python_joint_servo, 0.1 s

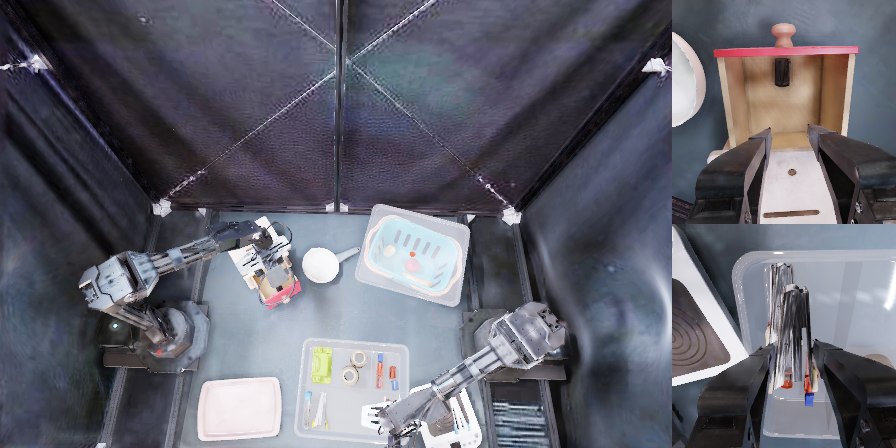R joints 31 10 13 1 70 -56, -197 -152 95, 0 -7 -100, 5 100 -7, 28. L joints 37 -2 24 -11 68 95, 171 188 125, -14 -9 -99, -58 82 1, 29. Camera -222 1 1250, 44 0 -90, 2 -100 1
right.servo_j([0.549, 0.177, 0.220, 0.024, 1.215, -0.978])
right.gripper.move(0.028)
left.servo_j([0.642, -0.034, 0.416, -0.184, 1.194, 1.651])
left.gripper.move(0.029)

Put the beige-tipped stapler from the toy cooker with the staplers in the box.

right.servo_j([0.555, 0.198, 0.278, 0.024, 1.141, -0.970])
right.gripper.move(0.000)
left.servo_j([0.517, -0.024, 0.470, -0.112, 1.090, 1.520])
left.gripper.move(0.030)
